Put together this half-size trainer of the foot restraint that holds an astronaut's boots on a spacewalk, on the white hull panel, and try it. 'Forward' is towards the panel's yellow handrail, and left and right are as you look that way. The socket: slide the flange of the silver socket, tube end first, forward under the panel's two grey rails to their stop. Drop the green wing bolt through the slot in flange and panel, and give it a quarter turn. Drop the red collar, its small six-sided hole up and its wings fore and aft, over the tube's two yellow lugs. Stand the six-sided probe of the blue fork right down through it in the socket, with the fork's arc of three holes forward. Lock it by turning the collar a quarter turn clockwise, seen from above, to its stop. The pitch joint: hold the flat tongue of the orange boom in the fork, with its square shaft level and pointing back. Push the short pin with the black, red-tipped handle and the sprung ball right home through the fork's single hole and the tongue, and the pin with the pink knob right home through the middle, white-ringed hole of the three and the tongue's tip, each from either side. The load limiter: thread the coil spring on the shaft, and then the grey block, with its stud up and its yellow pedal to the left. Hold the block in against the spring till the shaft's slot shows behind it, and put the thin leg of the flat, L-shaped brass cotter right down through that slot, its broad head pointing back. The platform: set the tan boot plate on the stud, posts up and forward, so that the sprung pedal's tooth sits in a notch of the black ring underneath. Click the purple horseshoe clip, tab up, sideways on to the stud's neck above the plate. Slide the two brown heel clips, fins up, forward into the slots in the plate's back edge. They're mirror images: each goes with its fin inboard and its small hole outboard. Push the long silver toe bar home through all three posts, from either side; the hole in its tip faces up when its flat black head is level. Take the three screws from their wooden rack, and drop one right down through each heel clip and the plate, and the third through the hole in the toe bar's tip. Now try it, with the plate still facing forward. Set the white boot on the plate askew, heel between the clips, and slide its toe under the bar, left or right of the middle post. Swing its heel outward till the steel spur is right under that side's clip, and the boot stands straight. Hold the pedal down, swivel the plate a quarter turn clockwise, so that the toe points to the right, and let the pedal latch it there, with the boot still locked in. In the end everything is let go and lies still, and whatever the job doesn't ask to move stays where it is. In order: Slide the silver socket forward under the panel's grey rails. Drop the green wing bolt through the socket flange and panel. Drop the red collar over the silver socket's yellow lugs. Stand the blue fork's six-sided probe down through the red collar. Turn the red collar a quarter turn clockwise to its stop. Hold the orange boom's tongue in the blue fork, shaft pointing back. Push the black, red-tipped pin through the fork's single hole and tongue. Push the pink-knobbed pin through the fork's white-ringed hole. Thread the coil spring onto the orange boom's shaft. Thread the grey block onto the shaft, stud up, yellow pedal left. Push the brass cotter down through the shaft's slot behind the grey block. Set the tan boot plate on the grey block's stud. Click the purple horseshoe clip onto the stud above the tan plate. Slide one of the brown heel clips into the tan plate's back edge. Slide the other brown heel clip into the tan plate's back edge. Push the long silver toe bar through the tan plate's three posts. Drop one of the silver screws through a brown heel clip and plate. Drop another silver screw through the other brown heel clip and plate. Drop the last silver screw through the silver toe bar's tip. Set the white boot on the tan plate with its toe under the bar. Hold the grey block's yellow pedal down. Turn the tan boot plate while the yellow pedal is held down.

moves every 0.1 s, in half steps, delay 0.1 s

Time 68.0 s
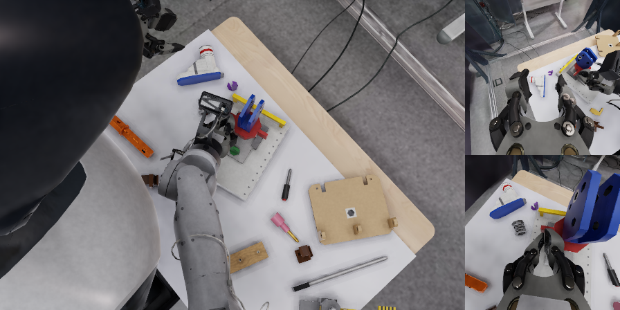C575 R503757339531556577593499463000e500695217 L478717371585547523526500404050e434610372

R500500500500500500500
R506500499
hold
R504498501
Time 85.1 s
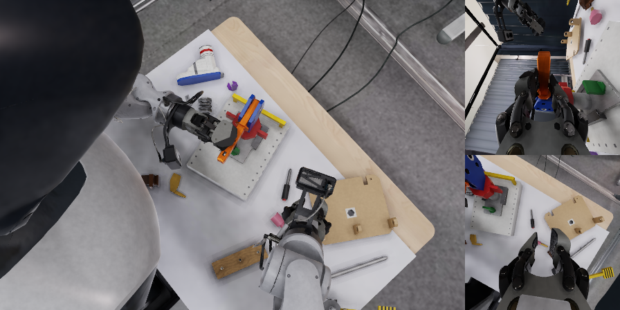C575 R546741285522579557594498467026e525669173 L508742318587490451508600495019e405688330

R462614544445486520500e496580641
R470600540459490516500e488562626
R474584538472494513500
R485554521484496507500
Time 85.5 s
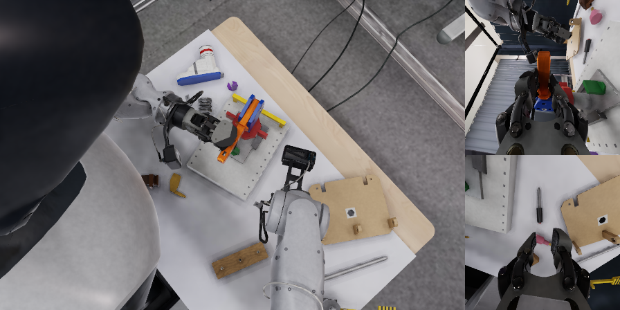C575 R539765291506597525597500476030e525683197 L508742318587490451508600495019e405688330

R494526513
R499510504
R499504502
hold
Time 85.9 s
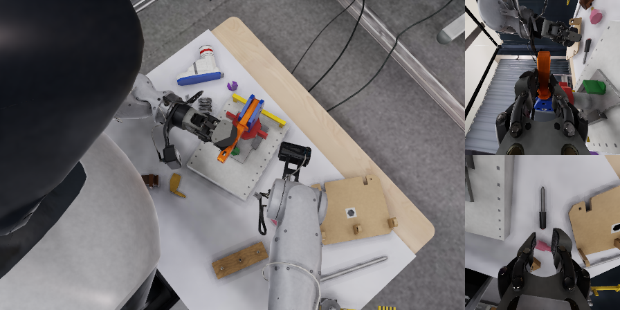C575 R538768292505597523597500476030e525685203 L508742318587490451508600495019e405688330

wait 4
R500508503
R499516504
R499532507
R500542510
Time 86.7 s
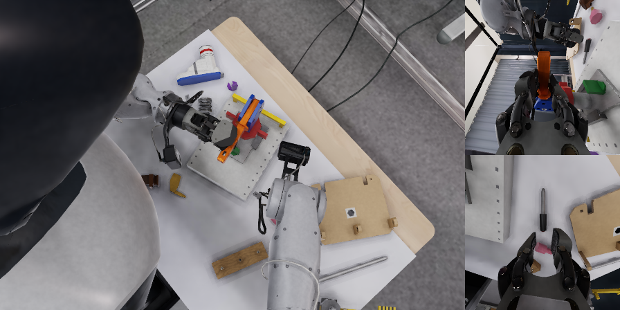C575 R538772294505597523597500477030e524686205 L508742318587490451508600495019e405688330

R499536507
R501524506498502499500
R500510503498502499471
R499502502500500500471
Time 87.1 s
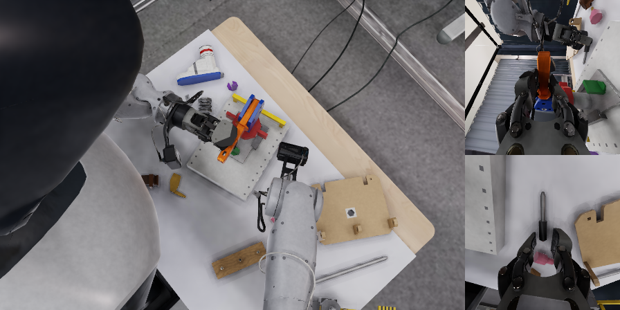C575 R539777295506597523597500476023e523687208 L508742318587490451508600495019e405688330

R500500500500500500484
R500500500500500500487
R500500500500500500487
R500500500500500500487
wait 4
R501494498
R501488498
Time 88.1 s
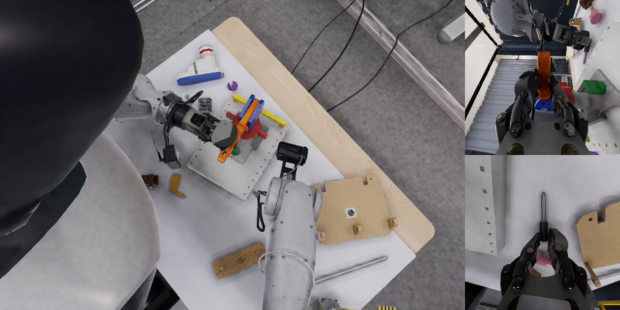C575 R538777295506597523597500477014e523687208 L508742318587490451508600495019e405688330

R502472501500496497490
R503458505501492496490
R505448519508474483490
R503446528511458473490
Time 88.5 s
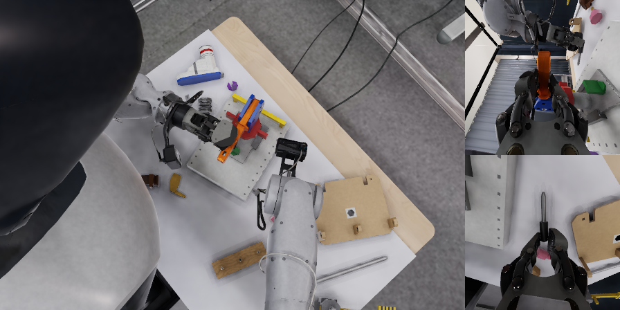C575 R539771297508597525598497482014e524686207 L508742318587490451508600495019e405688330

R499448536515446466490
R502448542517440463490
R500450541516438461490
R502450542516438461490
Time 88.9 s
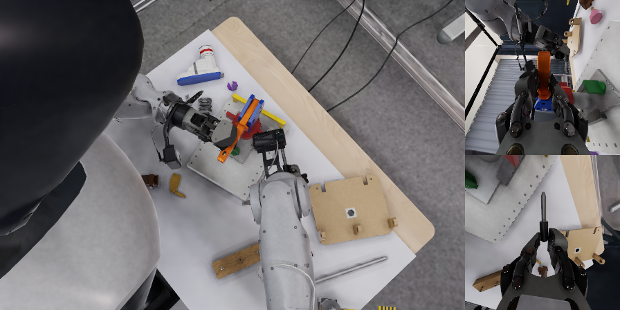C575 R539760305518589541594472520014e529682204 L508742318587490451508600495019e405688330

R500450541516438461490e523480485
R503448541517440460490e523478485
R499452540517442463490
R498454537515442466490
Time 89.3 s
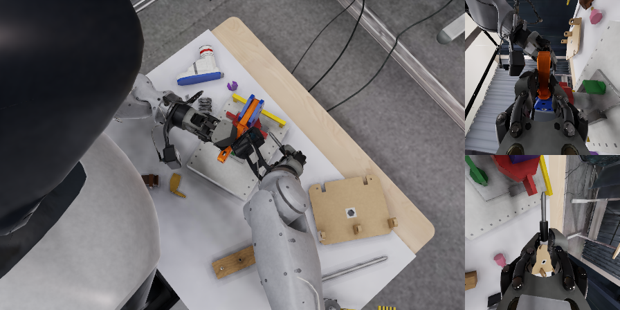C575 R538749315519577561564443552014e534677202 L508742318587490451508600495019e405688330

R494464533511458473490
R489474530508472481490
R481488521503484490490
R487494513
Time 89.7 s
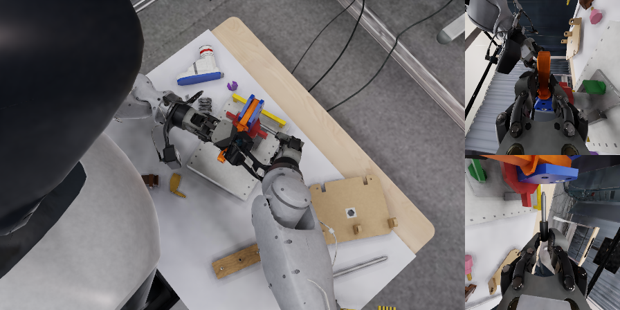C575 R536743322513569571537430561014e538674203 L508742318587490451508600495019e405688330

R493498505
hold
hold
hold
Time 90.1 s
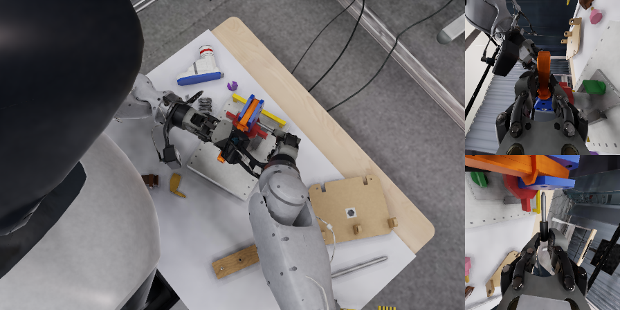C575 R535743323513569571535430562014e538674204 L508742318587490451508600495019e405688330

R497502503502498504490
R494502508505496507490
R495502506503498505490
R495502503
R493500505
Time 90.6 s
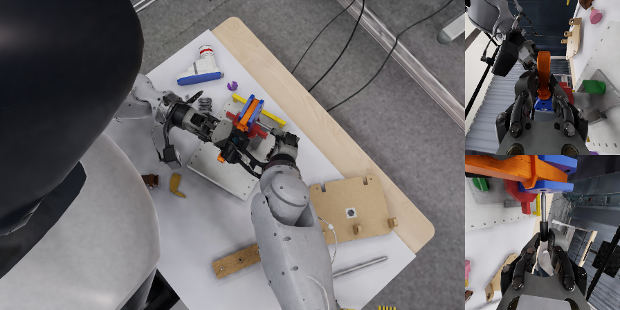C575 R533743324509568573536430561014e538674204 L508742318587490451508600495019e405688330

R493500505
R491502505
R491502505
R488502506
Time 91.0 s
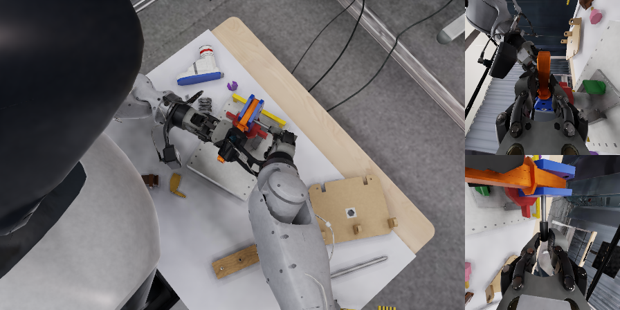C575 R532743325509568573536430561014e538674205 L508742318587490451508600495019e405688330

R489500507
R489500507
R489500507
R488500508
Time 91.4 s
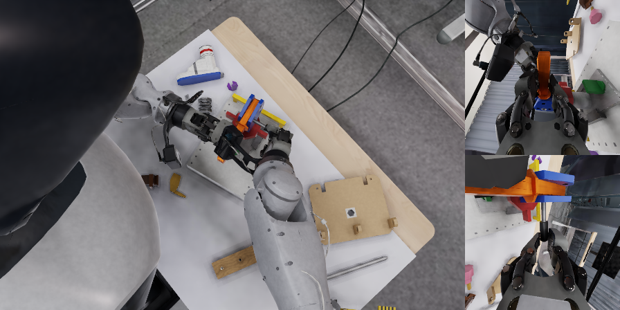C575 R530743326509568573537430561014e537675206 L508742318587491451508600495019e405688330

R487500507
R487500507
R489500507
R488500508
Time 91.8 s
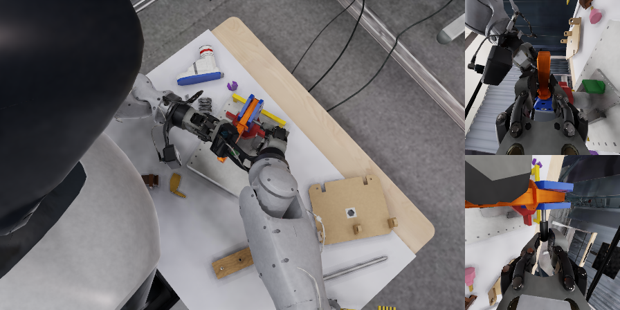C575 R528743327509568573537430561014e537676207 L508742318587491451508600495019e405688330

R489500507
R489500507
R489500507
R488500508
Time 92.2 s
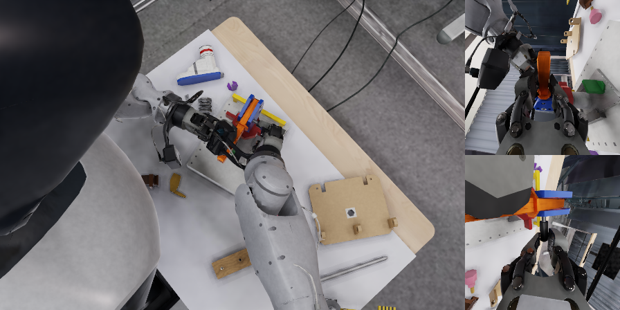C575 R526743328509568573537430561014e536677208 L508742318587491451508600495019e405688330

R491500505
R492500504
R493500505
R491500505
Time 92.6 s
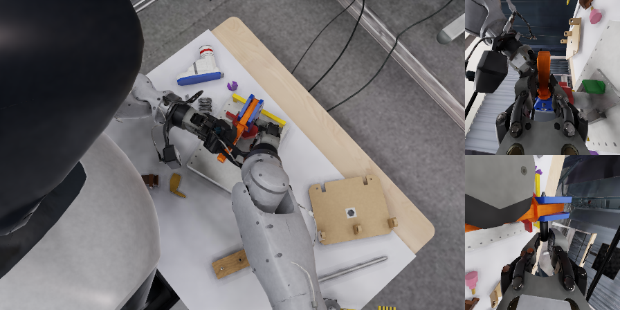C575 R524743329509568573537430561014e535677209 L508742318587491451508600495019e405688330

R491498505
R491498505
R491500505
R489500507
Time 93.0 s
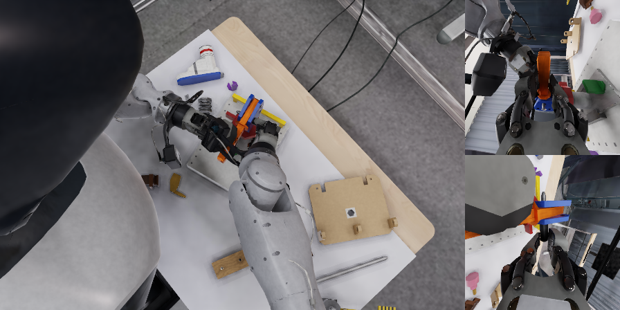C575 R524743330510568572537430561014e535678210 L508742318587491451508600495019e405688330

R487498507
R500500500500500500490
hold
hold
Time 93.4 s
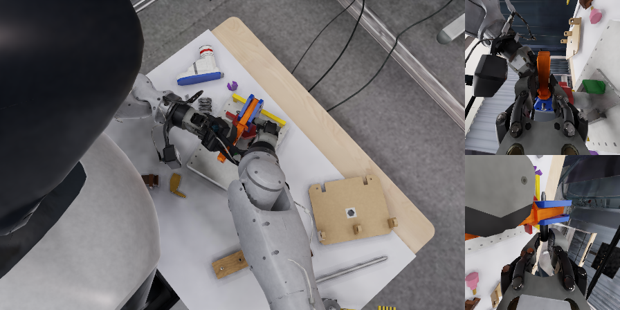C575 R524743330511568572537430561014e535678210 L508742318587491451508600495019e405688330

hold
R499500502500500500514
R499500502500500500512
R499500502500500500509
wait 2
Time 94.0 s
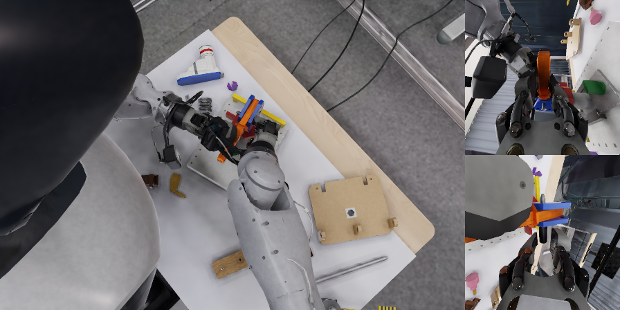C575 R524743330510568572537430561025e535678210 L508742318587490451508600495019e405688330

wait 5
R499496494
R498492490
R496482476
R496476463499500502500
R503488446486508504505
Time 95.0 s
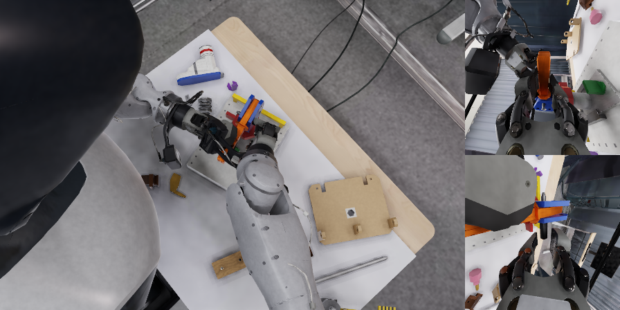C575 R523741327510568572536430561025e535677208 L508742318587490451508600495019e405688330

R510504431474514507505
R514530416460520511511
R520550405449526513509
R522560402444528512510
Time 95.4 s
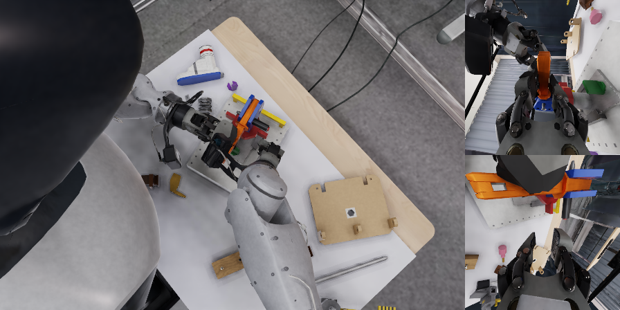C575 R525745311513585551548449572034e536676204 L508742318587490451508600495019e405688330

R520562405443530513506
R520562408445530514500e477524525
R519562413447528514500e480520530
R513558433461522510500
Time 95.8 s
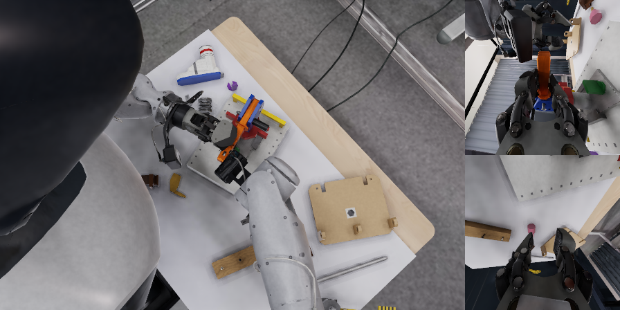C575 R530760287510599504569491572041e532680208 L508742318587491451508600495019e405688330

R512552453473514504500
R506536477486508504500
R502522491496502502500e511492512
R499508502e514488509
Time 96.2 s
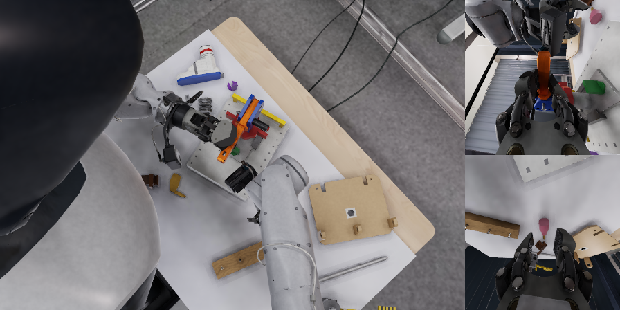C575 R531768281507599491573501568041e531681212 L508742318587491451508600495019e405688330

hold
hold
hold
hold
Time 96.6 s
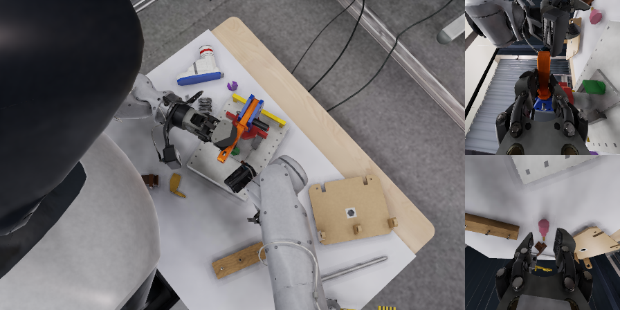C575 R532768281508599491573500569041e533680213 L508742318587491451508600495019e405688330

hold
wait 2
R500508497499500502500
R501516496496500502500
R503532493493498505500
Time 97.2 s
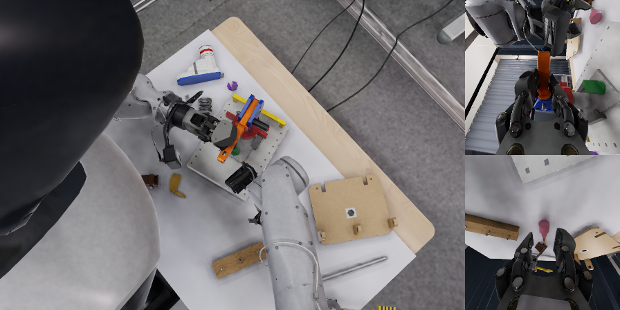C575 R532769281507599491573501568041e533680213 L508742318587491451508600495019e405688330

R505544494492496507500
R506536492492498504500e504494527
R503524497e508492522
R503510503499498502460
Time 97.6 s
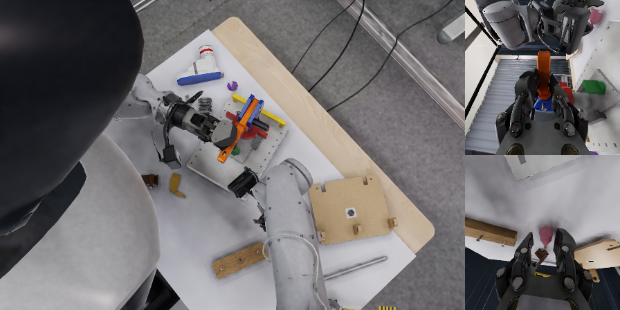C575 R533777279503599486572507569041e532680217 L508742318587491451508600495019e405688330

R502502501500498500460
R497500503500500500473
R497500503500500500476
R497500503500500500476
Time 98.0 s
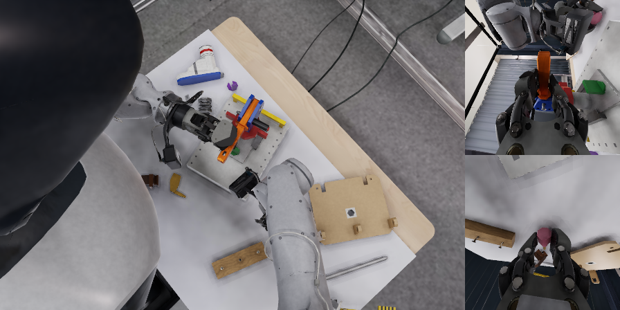C575 R533778279503599486572508569025e533679218 L508742318587491451508600495019e405688330

R499500502500500500476
R499500502
R499500502
R497500500
R497500500
R499492502
R499486502
R502470504503504503490
R505454509505510507490
R510454526516528521490e528476479
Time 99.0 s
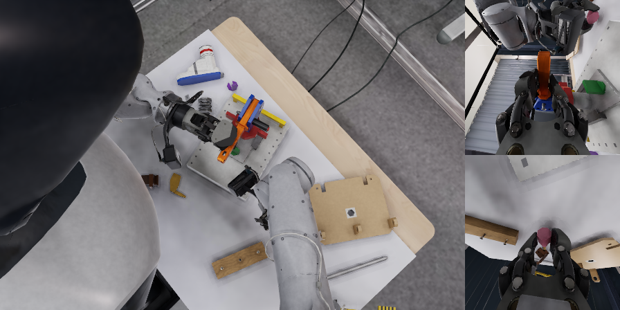C575 R532773280499599487574510567025e535678216 L508742318587491451508600495019e405688330

R514460540525544533490e525476472
R526466544528554538490
R525470546531560541490
R520474542530562542490
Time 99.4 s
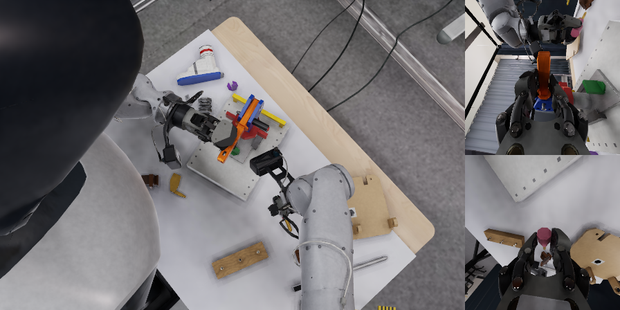C575 R533765290471595514589522539025e537675210 L508742318587491451508600495019e405688330

R519476541529560544490
R517476542529560544490
R517476542529560544490
R516476541530558545490
